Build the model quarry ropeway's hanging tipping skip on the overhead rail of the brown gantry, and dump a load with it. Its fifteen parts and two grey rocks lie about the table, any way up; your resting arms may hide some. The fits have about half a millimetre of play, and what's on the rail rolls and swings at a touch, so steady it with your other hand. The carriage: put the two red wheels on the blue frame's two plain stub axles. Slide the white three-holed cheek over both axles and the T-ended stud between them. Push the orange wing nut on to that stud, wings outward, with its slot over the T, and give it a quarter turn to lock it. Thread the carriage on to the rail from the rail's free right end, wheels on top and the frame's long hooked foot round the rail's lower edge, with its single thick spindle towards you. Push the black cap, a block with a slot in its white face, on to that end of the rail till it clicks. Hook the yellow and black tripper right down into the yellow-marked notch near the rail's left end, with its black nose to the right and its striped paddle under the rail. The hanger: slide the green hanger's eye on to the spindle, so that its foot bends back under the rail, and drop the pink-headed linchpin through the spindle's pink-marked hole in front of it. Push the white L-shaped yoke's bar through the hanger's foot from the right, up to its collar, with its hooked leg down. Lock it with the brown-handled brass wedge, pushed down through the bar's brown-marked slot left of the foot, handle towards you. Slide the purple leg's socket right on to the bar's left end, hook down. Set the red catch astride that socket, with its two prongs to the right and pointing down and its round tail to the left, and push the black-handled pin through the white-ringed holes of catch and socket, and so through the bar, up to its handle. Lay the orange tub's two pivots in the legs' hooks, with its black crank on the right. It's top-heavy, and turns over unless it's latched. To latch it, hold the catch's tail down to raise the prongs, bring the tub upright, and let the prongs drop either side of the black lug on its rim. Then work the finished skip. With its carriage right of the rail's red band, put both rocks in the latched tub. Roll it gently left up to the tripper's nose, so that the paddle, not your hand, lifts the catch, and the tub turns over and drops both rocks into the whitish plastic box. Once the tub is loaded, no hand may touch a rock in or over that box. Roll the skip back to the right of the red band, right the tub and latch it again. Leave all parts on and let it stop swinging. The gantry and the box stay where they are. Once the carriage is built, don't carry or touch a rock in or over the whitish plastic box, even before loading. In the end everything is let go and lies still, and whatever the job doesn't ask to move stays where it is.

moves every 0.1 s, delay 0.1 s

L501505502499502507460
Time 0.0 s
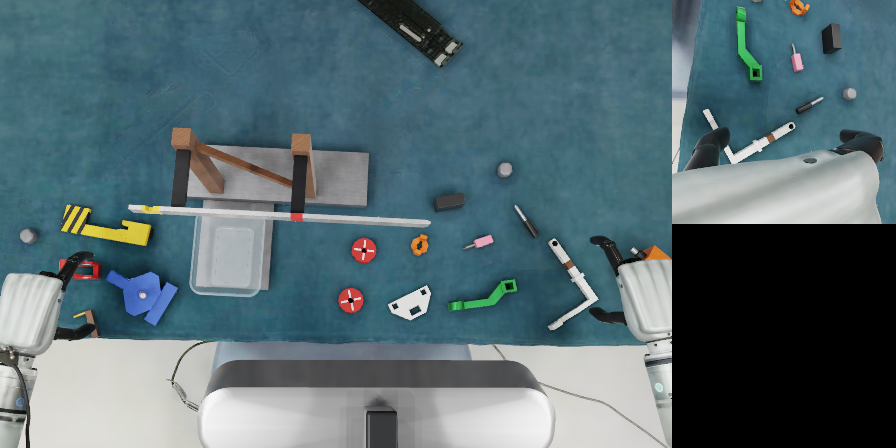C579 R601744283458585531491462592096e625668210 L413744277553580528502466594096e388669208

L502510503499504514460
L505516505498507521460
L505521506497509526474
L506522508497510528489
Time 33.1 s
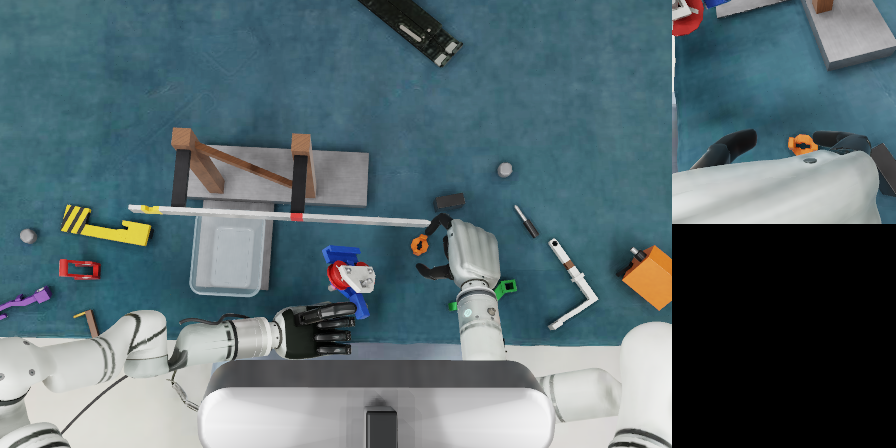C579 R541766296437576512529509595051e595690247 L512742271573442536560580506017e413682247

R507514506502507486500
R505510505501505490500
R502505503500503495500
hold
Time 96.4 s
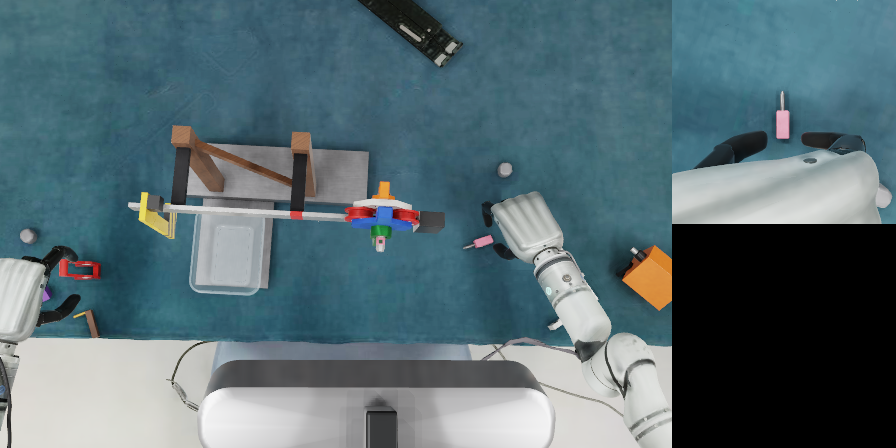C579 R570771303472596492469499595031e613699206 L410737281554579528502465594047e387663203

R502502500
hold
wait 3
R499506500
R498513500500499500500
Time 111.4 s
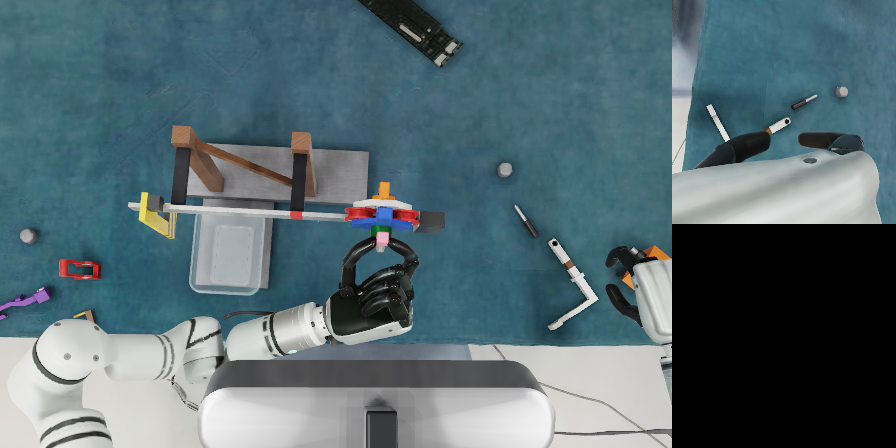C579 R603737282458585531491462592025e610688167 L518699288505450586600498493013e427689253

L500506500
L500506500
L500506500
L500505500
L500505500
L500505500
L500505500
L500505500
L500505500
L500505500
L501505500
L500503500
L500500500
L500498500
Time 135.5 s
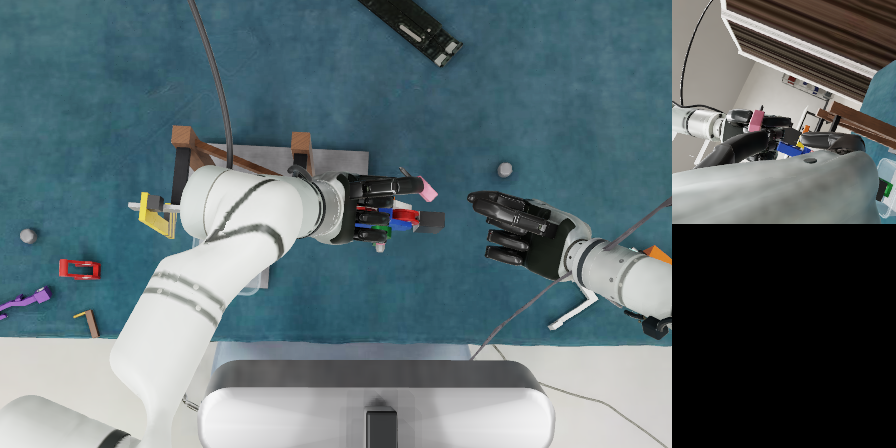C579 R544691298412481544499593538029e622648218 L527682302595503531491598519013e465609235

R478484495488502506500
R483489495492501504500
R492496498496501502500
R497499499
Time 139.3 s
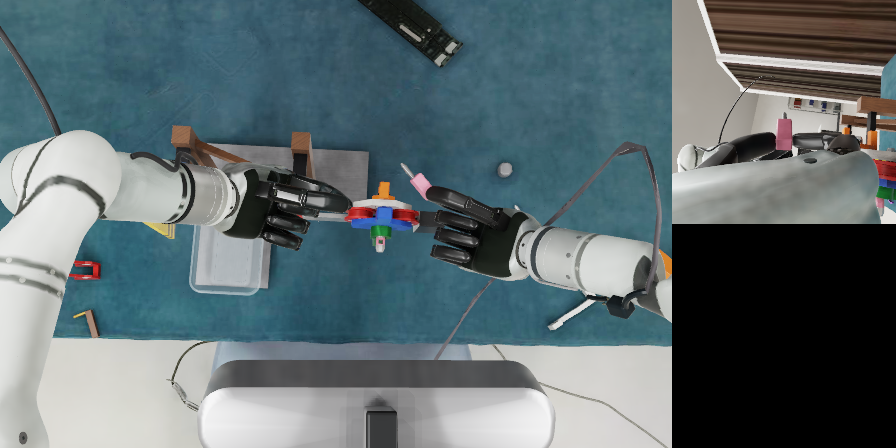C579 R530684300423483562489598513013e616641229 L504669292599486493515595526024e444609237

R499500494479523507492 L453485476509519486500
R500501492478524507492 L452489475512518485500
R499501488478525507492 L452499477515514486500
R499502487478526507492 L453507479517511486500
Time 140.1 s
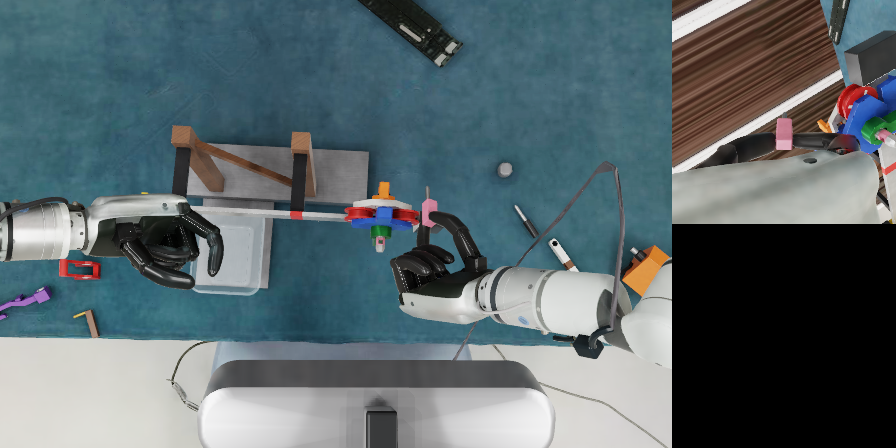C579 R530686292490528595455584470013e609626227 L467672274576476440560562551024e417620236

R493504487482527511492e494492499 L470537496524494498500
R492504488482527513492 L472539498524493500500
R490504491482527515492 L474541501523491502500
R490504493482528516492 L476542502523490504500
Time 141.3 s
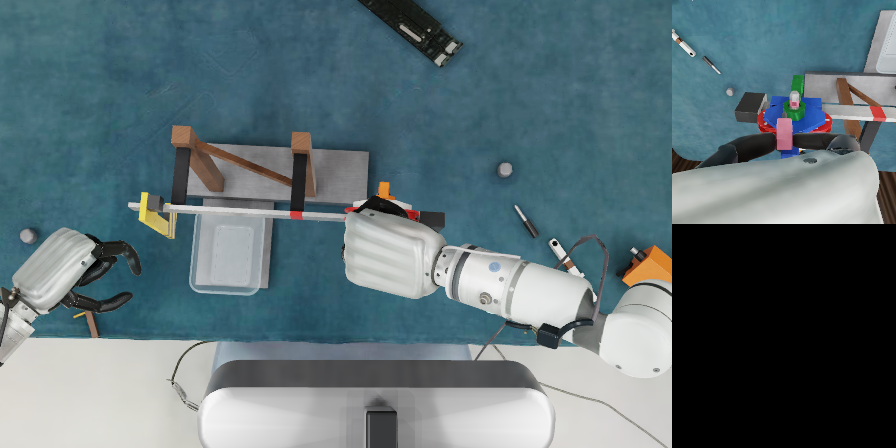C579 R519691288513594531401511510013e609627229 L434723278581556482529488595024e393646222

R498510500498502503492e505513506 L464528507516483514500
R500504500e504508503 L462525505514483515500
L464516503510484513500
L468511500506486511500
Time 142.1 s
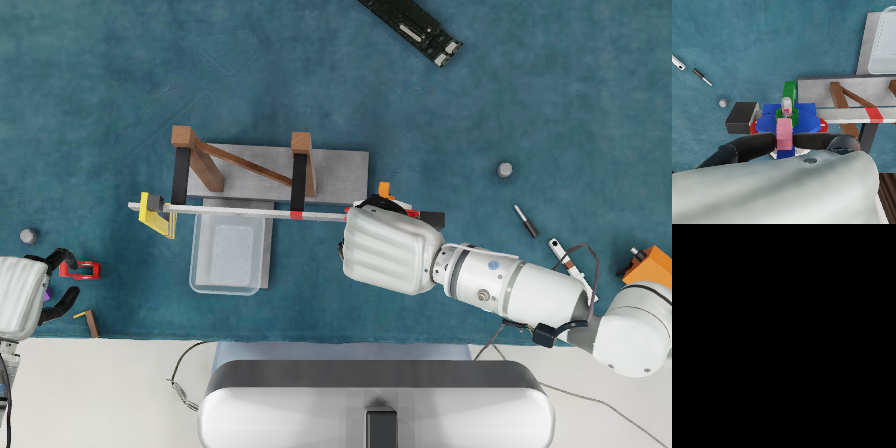C579 R518694288510595528401507513013e611631230 L410736281553580527503466594024e388661210

hold
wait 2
R500500501500499501492
R500500501500498501492
R501500501500498501492
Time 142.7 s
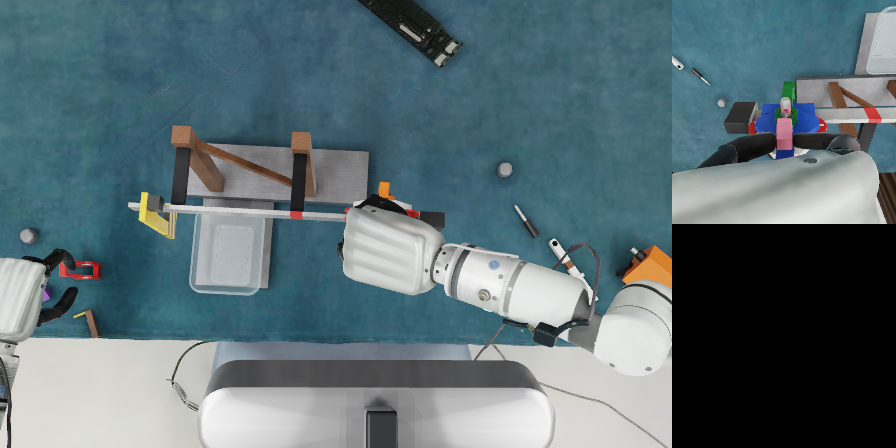C579 R518694288509596528401506512013e611632231 L410736281553580528502466594024e388661210

R500499501500497502492
R500500501500497502492
R500500501500498502492
R501500500500498502492
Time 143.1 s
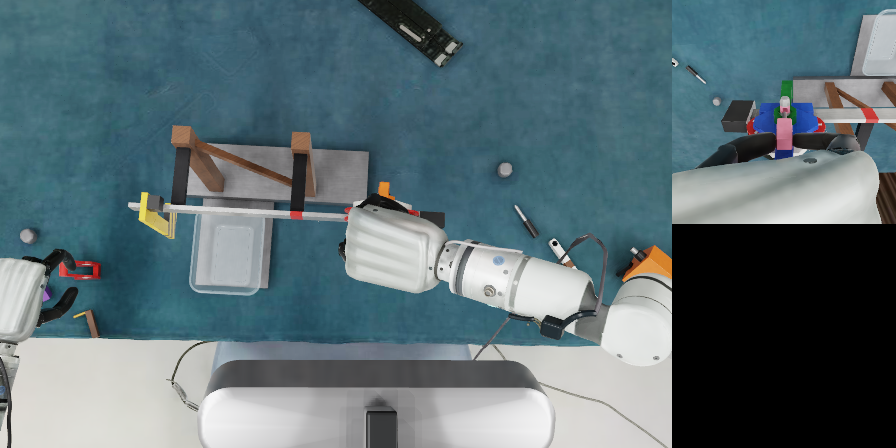C579 R518694289506596529400504509013e613636231 L410736281553580528502466594024e388661210

R501500500500498502492
R500499501500497502492
R500499501500497502492
R500500501500498502492
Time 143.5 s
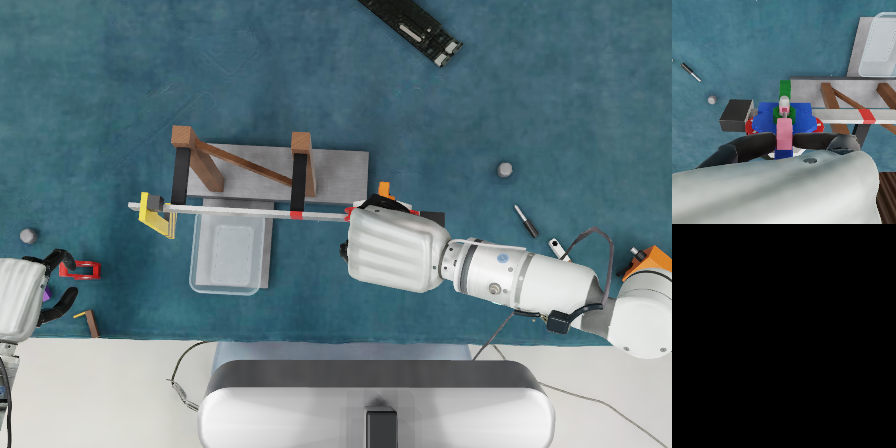C579 R518694289504596529400502505013e614639231 L410736281553580528502466594024e388661210

R500500500500498502492
R501502500
R501505500
R501506501
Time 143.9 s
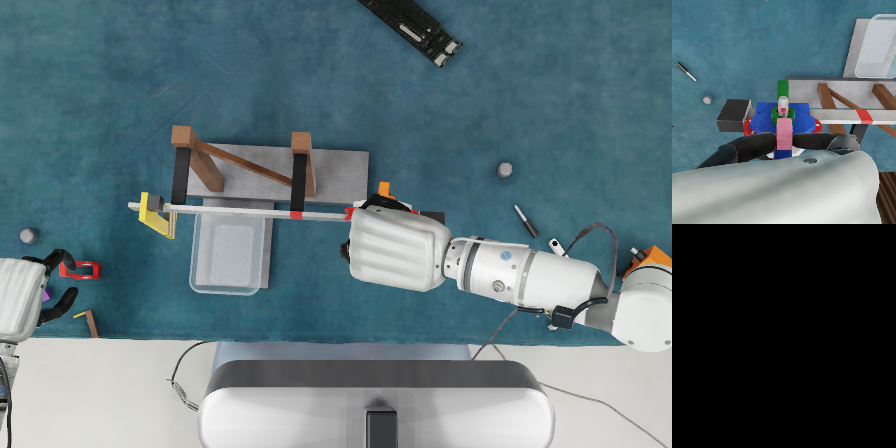C579 R518695289501596529400500504013e615642232 L410736281553580528502466594024e388661210

R501507501
R501504500
R501502500
hold
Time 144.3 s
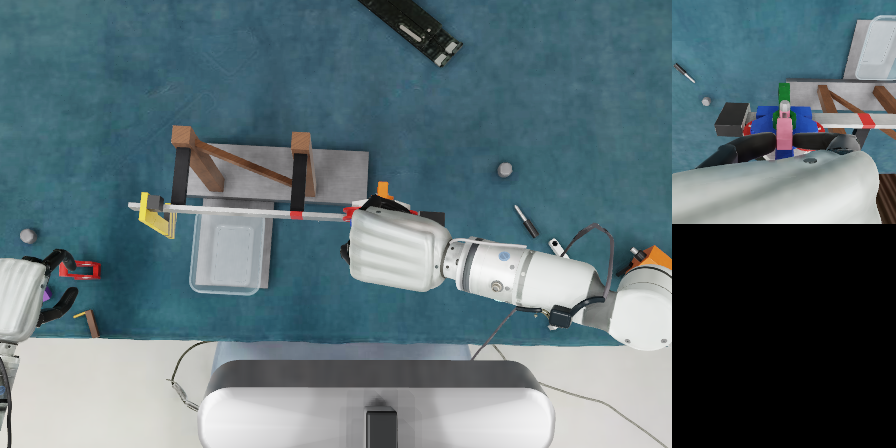C579 R518697289501596529400500504013e615644232 L410736281553580528502466594024e388661210

hold
hold
R501504501
R500506501500500499492
R500507501
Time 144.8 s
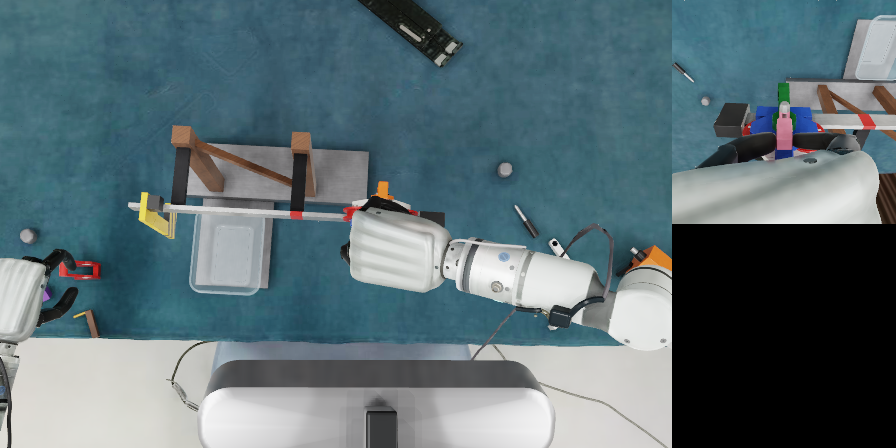C579 R518698289501596529400500503013e615644232 L410736281553580528502466594024e388661210

R499506501500502499492
R499507501
R500506501
R500504500
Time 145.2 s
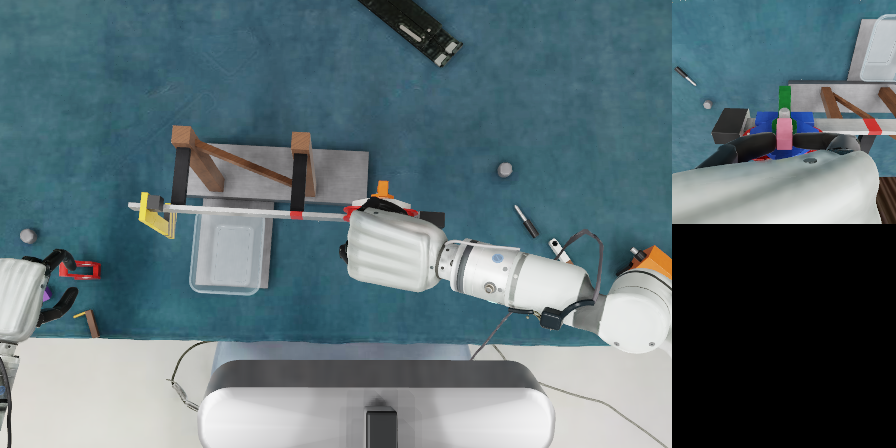C579 R518700289503596528400502505013e615644233 L410736281553580528502466594024e388661210

hold
hold
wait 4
R501501501500501499523
R501501501500501499523
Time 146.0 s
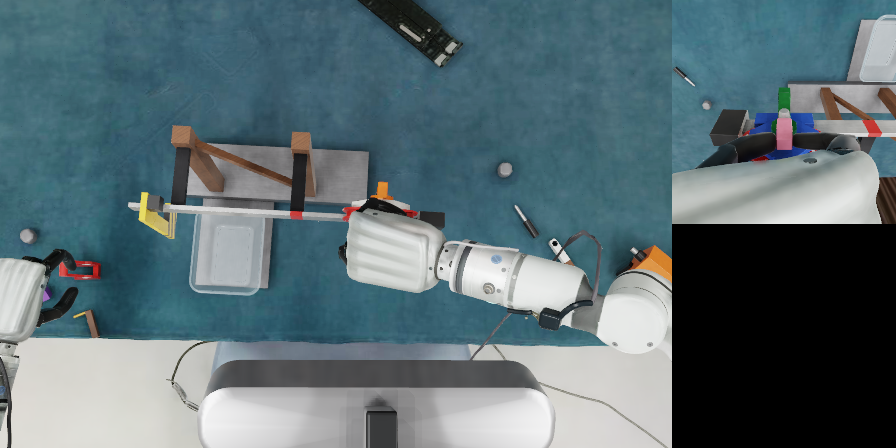C579 R518701289503596528400501506013e615644233 L410736281553580528502466594024e388661210

R501501500501500499514
R499500499500499500505
hold
hold
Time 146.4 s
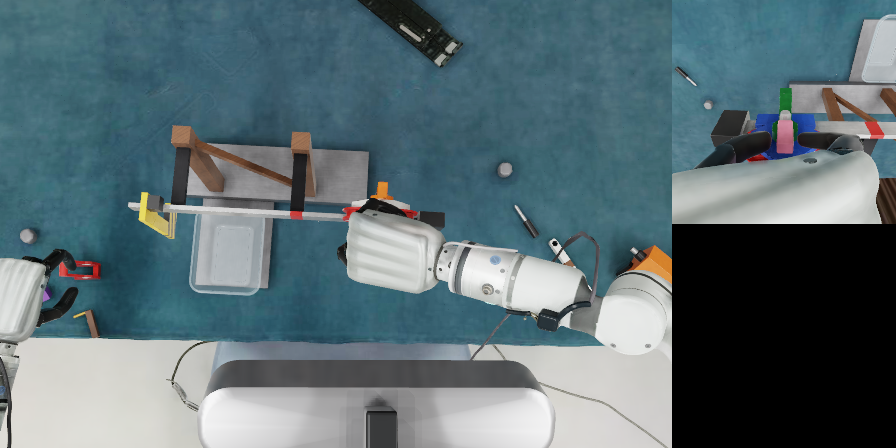C579 R518701289504596529400502506024e614643233 L410736281553580528502466594024e388661210

hold
R501488496
R502476493
R521479489500503501500
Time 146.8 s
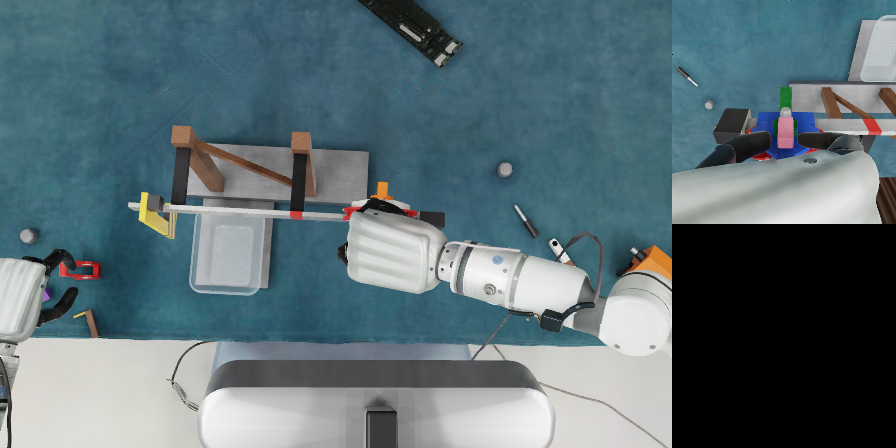C579 R518698288504596528400502506024e615642231 L410736281553580528502466594024e388661210

R540488487499505502500
R551506486496508503500
R553518487494510503500
R552530487493512503500
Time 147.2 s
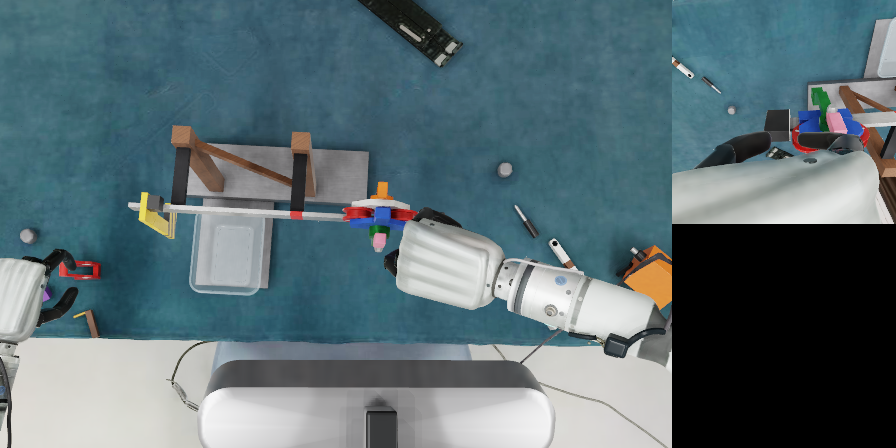C579 R534696284503597526401499514024e622644215 L410736281553580528502466594024e388661210

R550535488493513503500e511531455
R548541488493514503500e507533458
R546543490494514502500
R545546490494514501500
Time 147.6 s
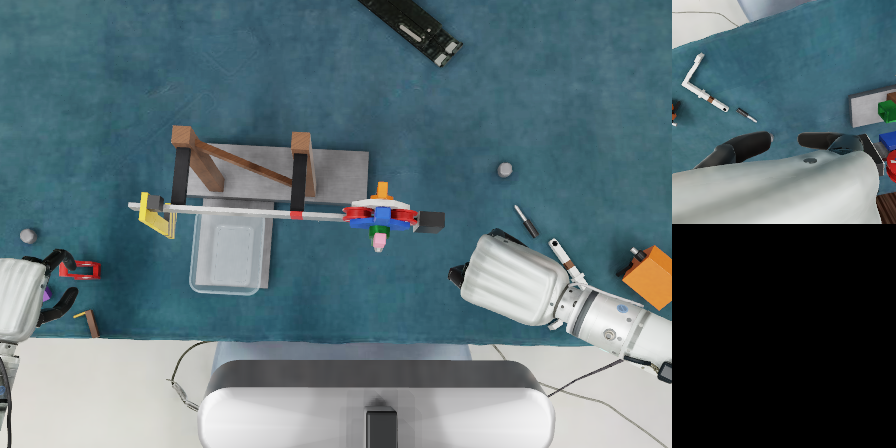C579 R554710279504599517405498532024e626655198 L410736281553580528502466594024e388661210

R545548490495515501500
R543549491496515501500
R542550492496515500500
R541551493497515500500
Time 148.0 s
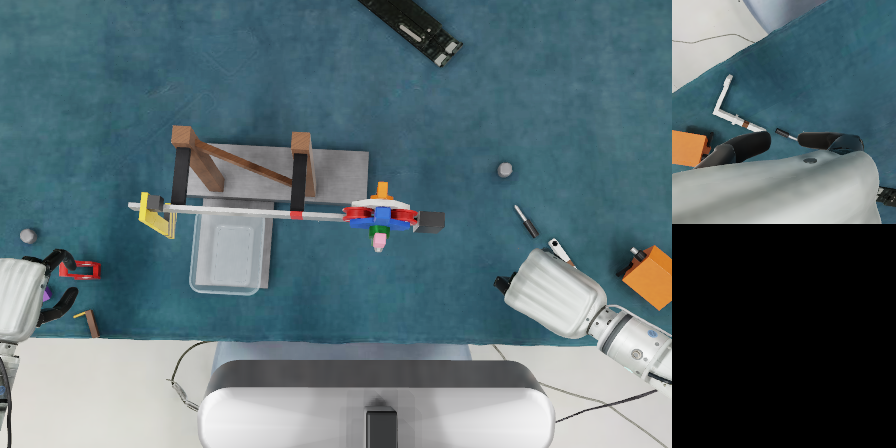C579 R572730276506599510414500551024e624666185 L410736281553580528502466594024e388661210

R540552493498516499500e486538477
R539552494499516499500
R539551495501516499500
R536549495502515499500
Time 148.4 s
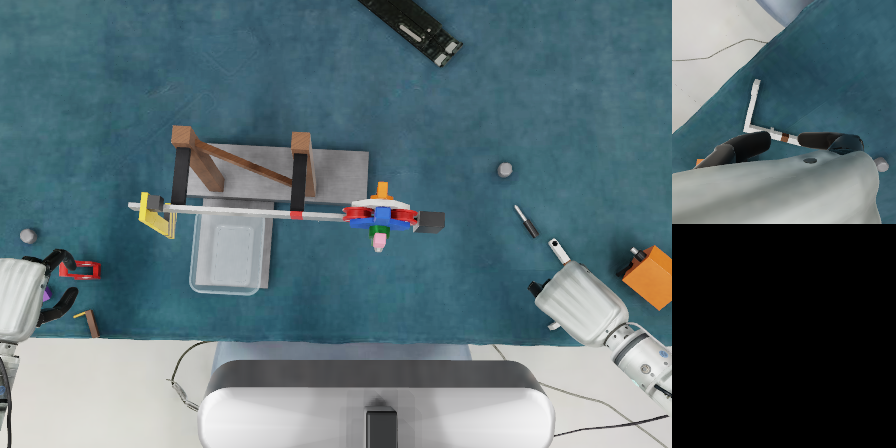C579 R590750274511599508427503568024e618680177 L410736281553580528502466594025e388661210

R531546495502514498500
R525537497503512498500
R522531499503511499500
R516523499503509499500
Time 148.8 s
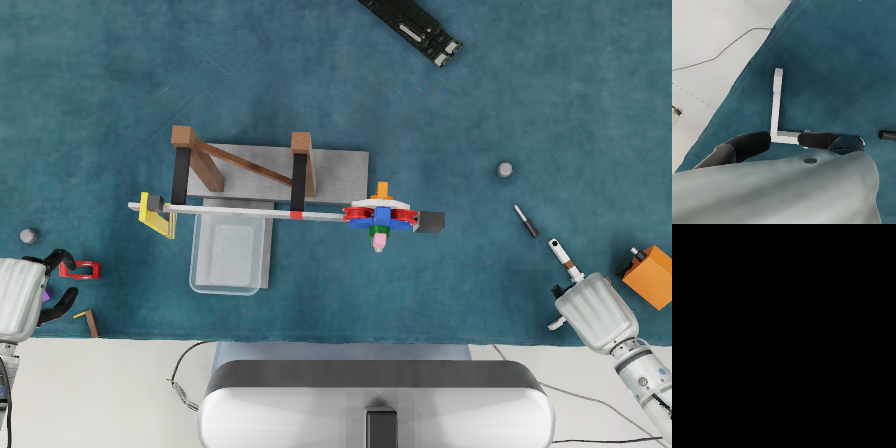C579 R602767273517598510440502580024e609694172 L410736281553580528502466594025e388661210

R512518499503506499500
R505509499501503500500
R501504499
Re496503499
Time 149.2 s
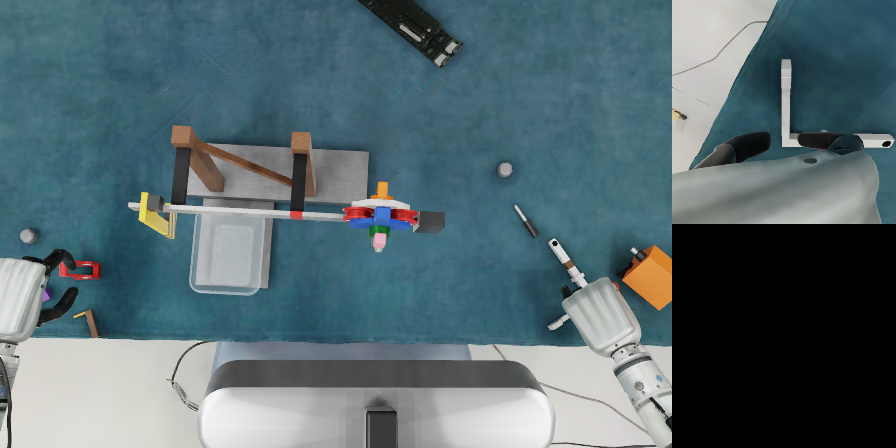C579 R607772273519598511446501584024e604700172 L410736281553580528502466594025e388661210

hold
hold
hold
hold
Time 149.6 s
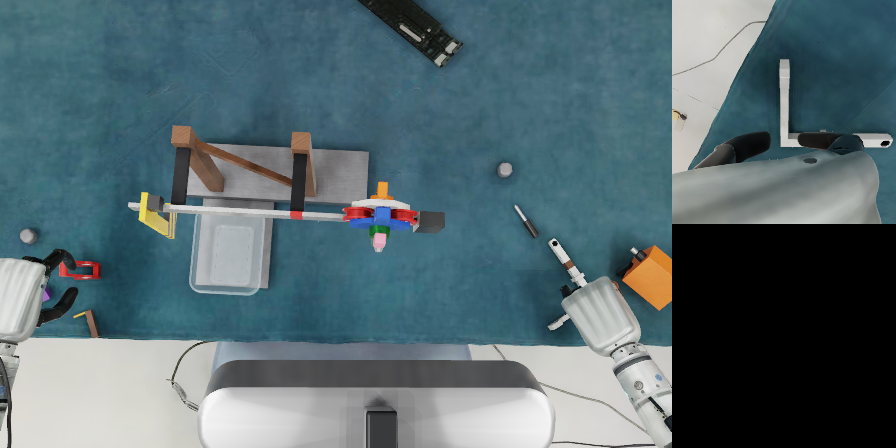C579 R606772273518598511446501584024e603701172 L410736281553580528502466594025e388661210

hold
hold
hold
hold
R501506501
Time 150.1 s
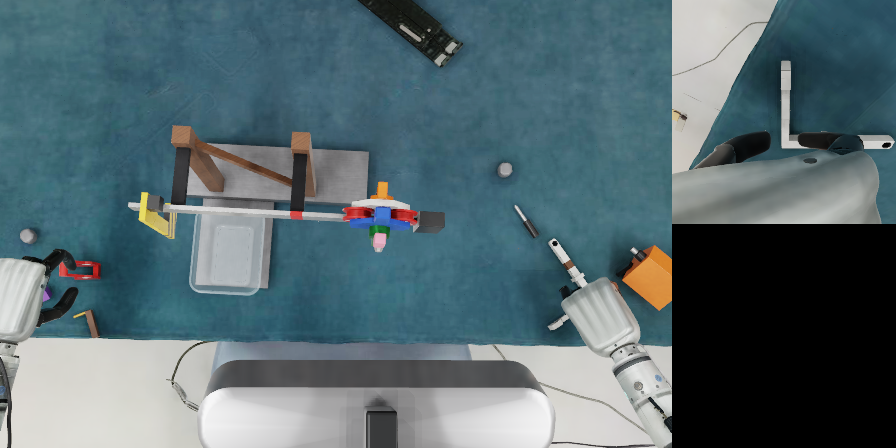C579 R606773273519598511446501584024e603701172 L410736281553580528502466594025e388661210

R502512501
R502515502
R501515503
R501513502
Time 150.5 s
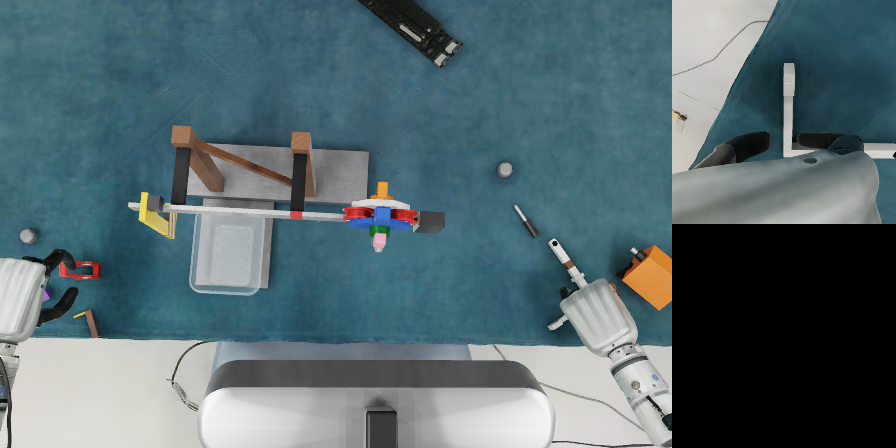C579 R607778273519598511446501584024e602704174 L410736281553580528502466594025e388661210

R500510502
R500505502501500501473
R499501502501500501473
R500499501500500500493
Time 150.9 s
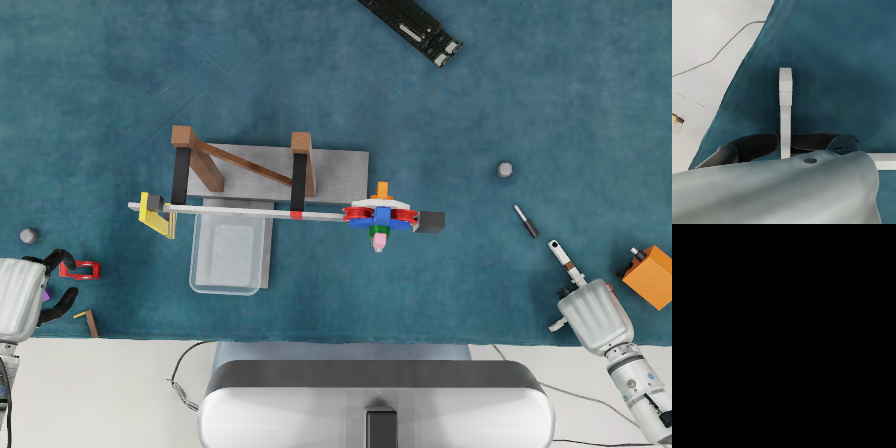C579 R608781273518598511446501584009e600706176 L410736281553580528502466594025e388661210

R500499501
hold
hold
R499492501
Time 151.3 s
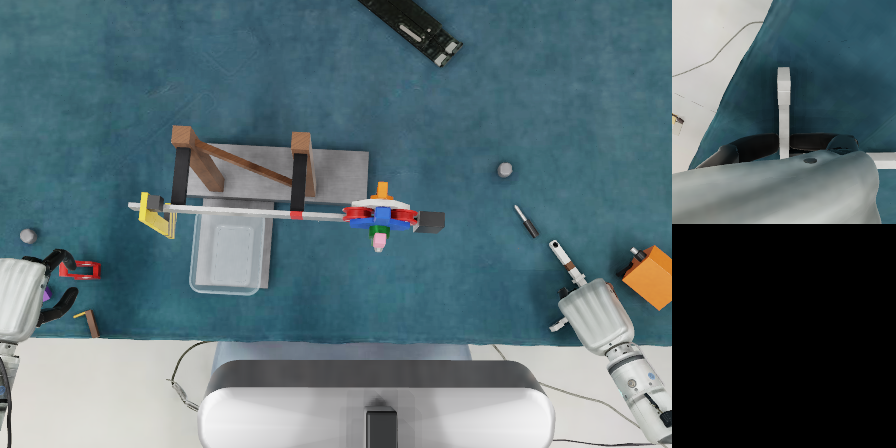C579 R608781273518598511446501584008e601706176 L410736281553580528502466594025e388661210

R499485501
R501480500
R501480499
R501488500
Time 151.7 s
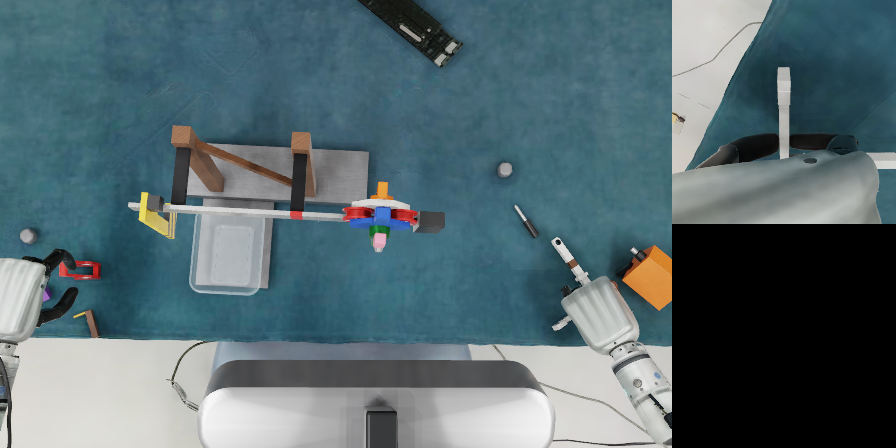C579 R607775273518598511446500584008e602703174 L410736281553580528502466594025e388661210

R500497500
hold
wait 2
R491497505498499499498 L508502497499500492500
R482493511495496499498 L516504495498501485500
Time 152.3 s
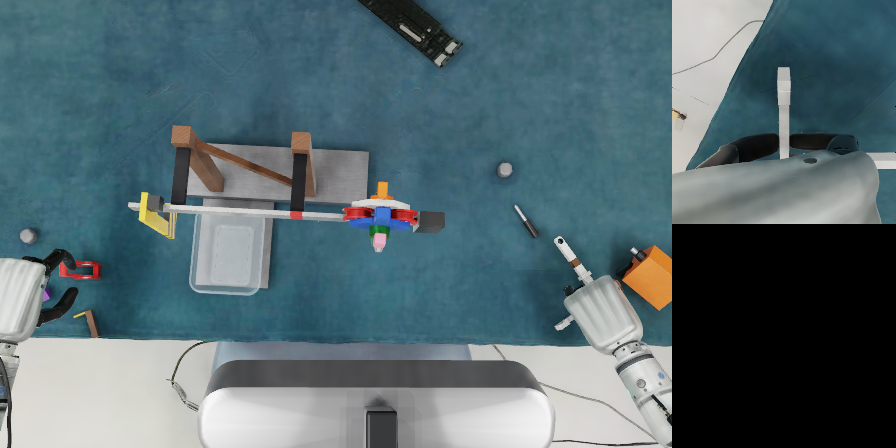C579 R607773273518598510446501584008e605700174 L411736281555579528501466594025e388662210

R468488518495492495498 L528507491496503477500
R461486521495490492498 L538508489494504471500
R453485519499488490498 L548510489490506471500
R453486517503487487498 L554510491488509472500
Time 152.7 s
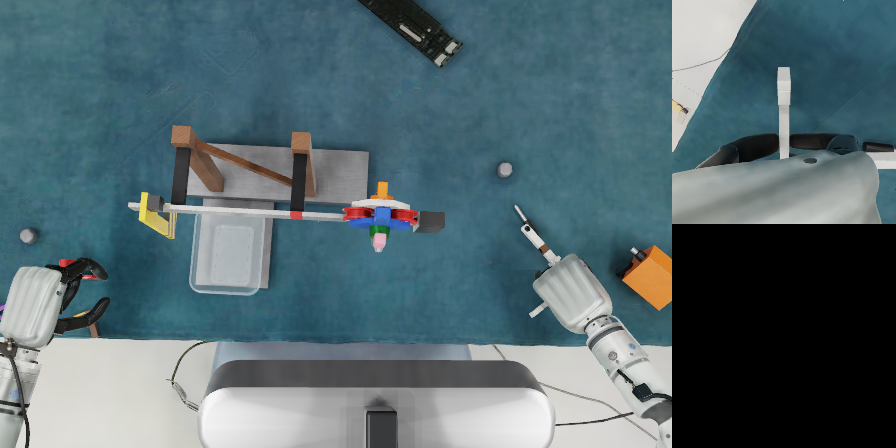C579 R594769280523597505439511578008e614692182 L423739277581555520494474596025e388669211

R449488513507488487498 L559509494485510476500
R448488512510488487498 L561510496482511481500
R444490509514488490498 L562507500479510485500
R442491508517488493498 L562508503477509489500
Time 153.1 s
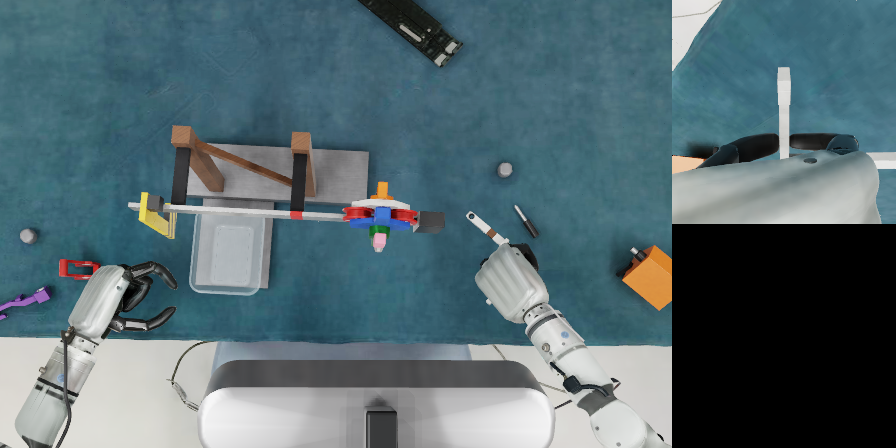C579 R573764286539589522428515568008e621686198 L448742275596526498502499600025e391672220

R445493506517489498498e480537498 L561506508475506492500
R452494505515491500498e479532494 L559506511474503494500
R459496506515491499498 L554505515475499495500
R458496506514490503498 L550506516476497496500
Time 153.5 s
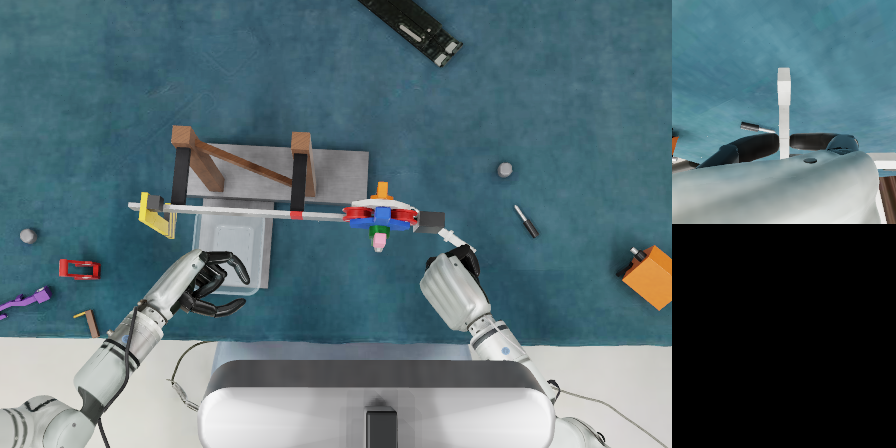C579 R552760289538579548419503559008e614699200 L473745278598511485510533594025e398667235

R458495508514489503498 L547505518477493494500e527496534
R455494510514489504498 L545505519478490493500e531499532
R459494510510490506498 L543506523477484489500
R466495509507491507498 L543507526478481487500
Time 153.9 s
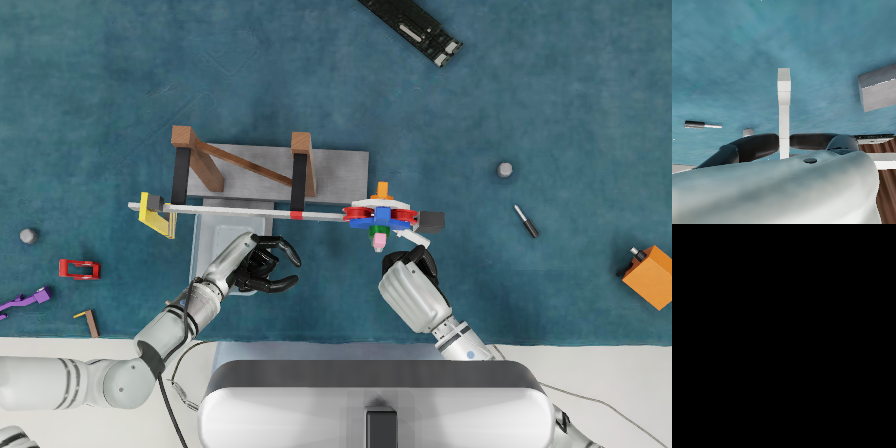C579 R534758292524571566412487545008e608705208 L491747286600498497504561579025e409666249

R476496508505494505498 L537508526481479484500
R481497506504495504498 L532508525484478482500
R489498504502497502498 L522508521488480484500
R497499502 L517506518492483485500
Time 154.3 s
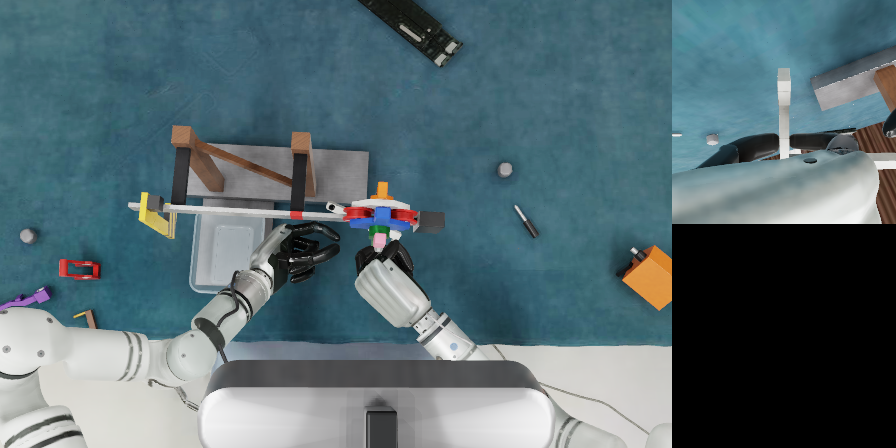C579 R525757295512568572410478537008e604707216 L505750297593478529499580561025e421674256

Re499502496 L511505513495487488500
Re499502496 L507504509496490491500
L503501505498495496500
L500500502
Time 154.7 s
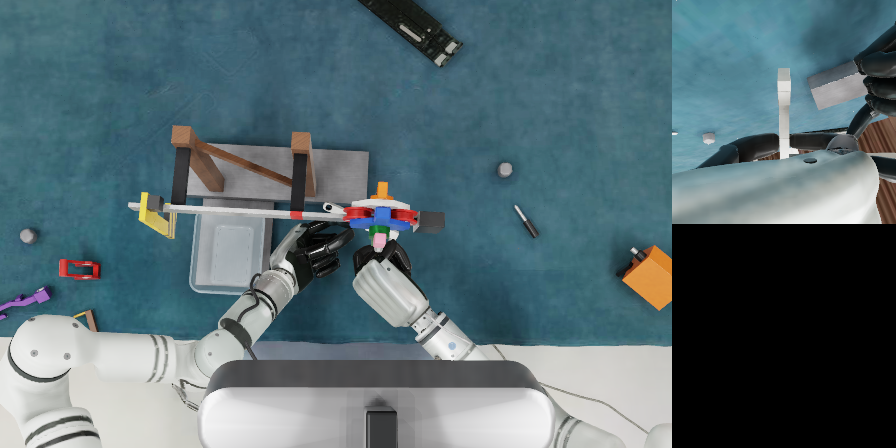C579 R524757295512568572409478536008e603707216 L510752302582468546502584555025e424683254

L499500502
hold
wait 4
L504499502
L507498504
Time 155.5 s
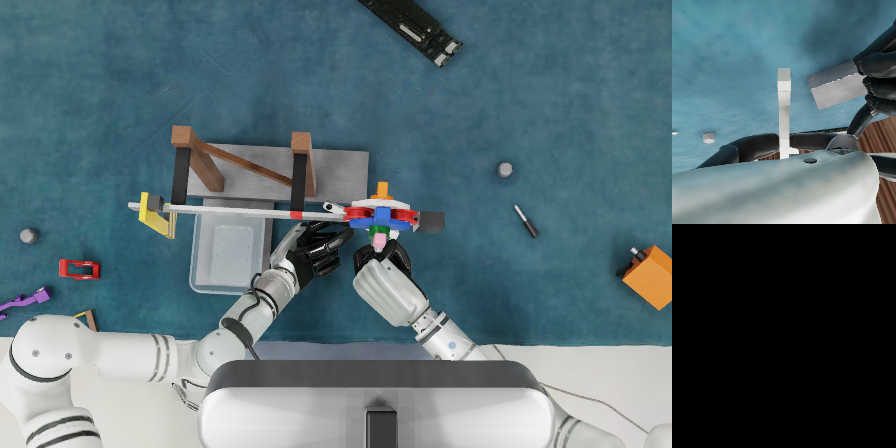C579 R524757295512568573409478536008e603707216 L510752302582468547502584554025e424684254

L508497504
L505498502500500499500
L505498502
L506499502
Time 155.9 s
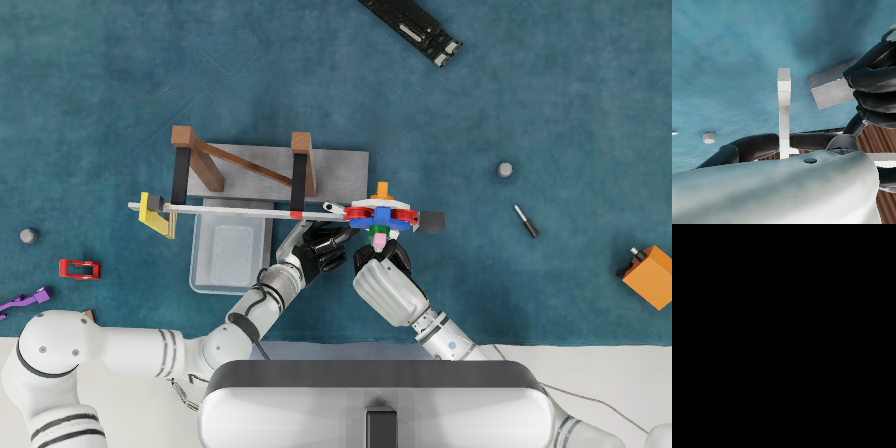C579 R524757295512568573409478536008e603707216 L512751304582467547502584555025e426683256

L506498503
L505498502500501499500
L503499501501501499472
L501500500501500500472
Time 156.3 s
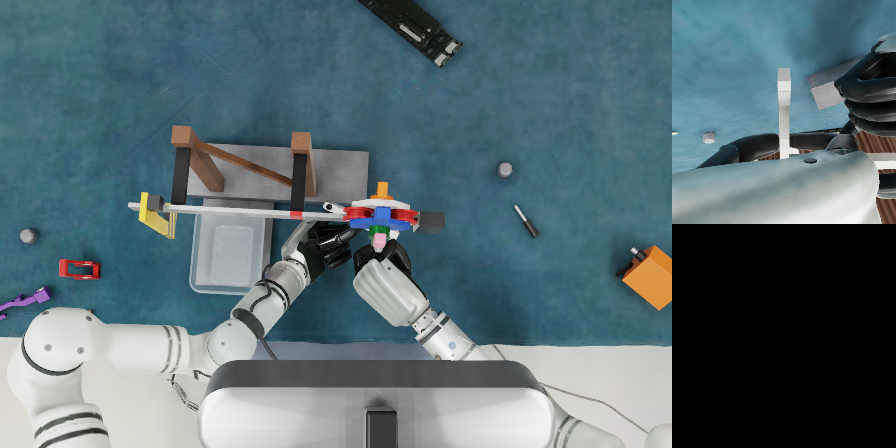C579 R524757295512568573409478536008e603707216 L514750305582466546503583555017e428683256

L500501499500499500494
hold
hold
hold
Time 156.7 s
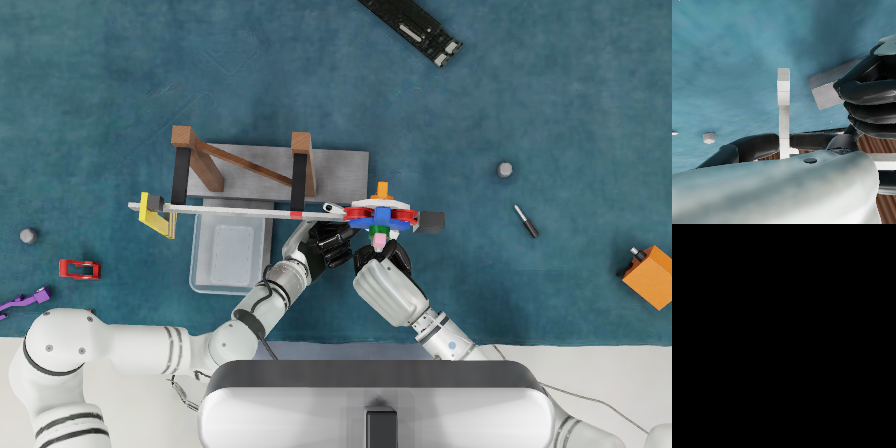C579 R524757295512568573409478536008e603707216 L514750305582466547503583556009e428683256

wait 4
R500500500500500501523
R500500500500500501523
R500500500500500500513
R499501499500500499505
hold
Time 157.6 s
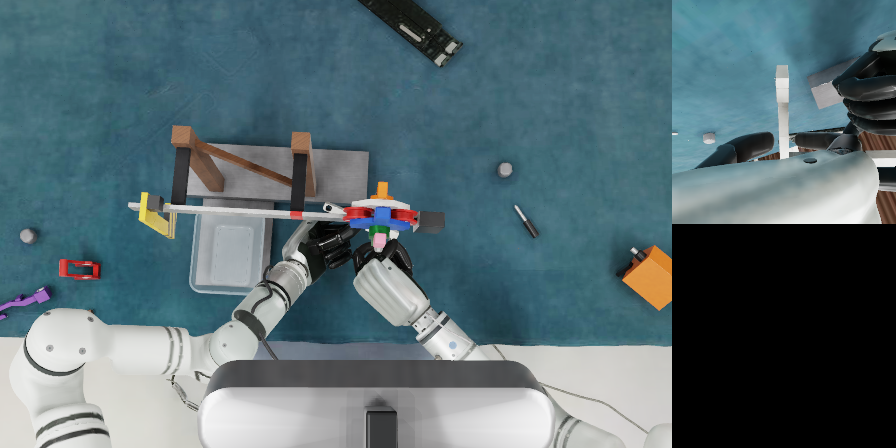C579 R524757296512568573409478536018e603707216 L514750305581466547503583555009e428683256

hold
hold
R499493493
R498485484500499499500
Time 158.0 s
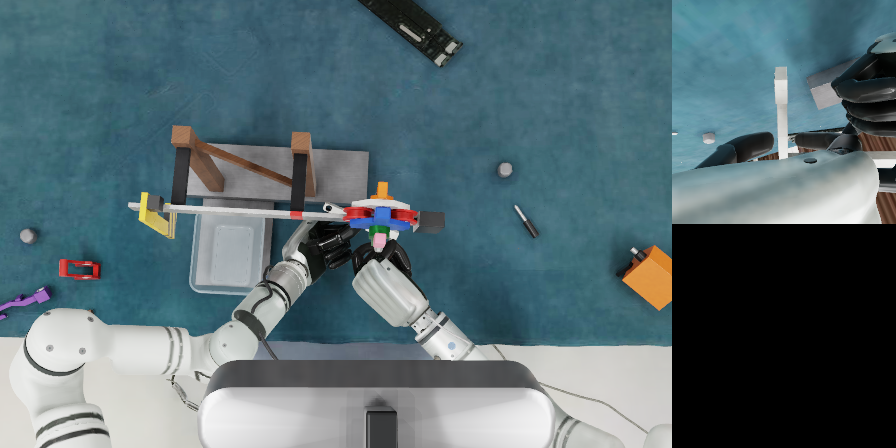C579 R524756295512568573409478536018e604707216 L514750305582466547503583555009e428683256

R502485483505492489510
R508490485509485479510
R511495489513481473506
R511496492516480471500
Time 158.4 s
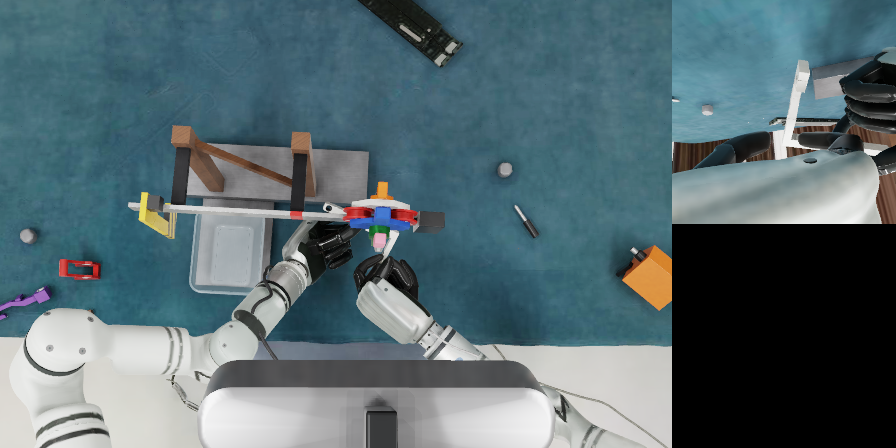C579 R526751289514558580403494522025e610700215 L514750305582466547503583555009e428683256

R510498494518481470500
R510498495519483471500 L499499500499500501496
R509500496520485472500
R509500498521486472500
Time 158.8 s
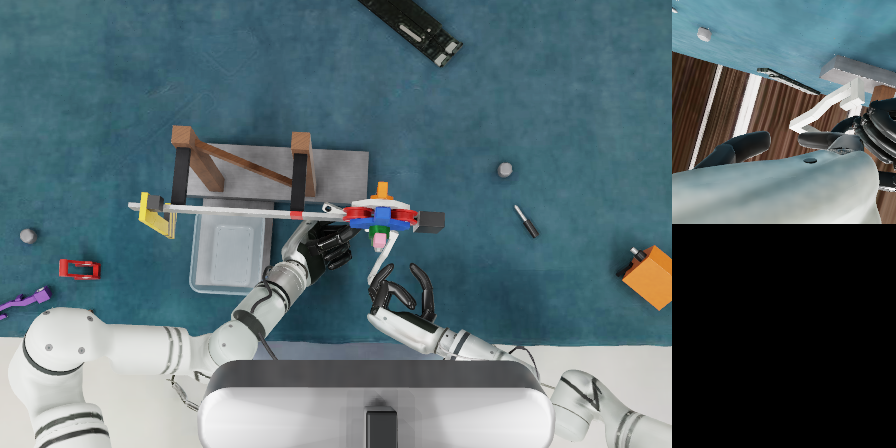C579 R529750287510528596406533500025e616689220 L514750305582467547503584555009e428683256

R508501499521487472500
R507501499521488472500
R506502500522490472500
R506503502523491473500
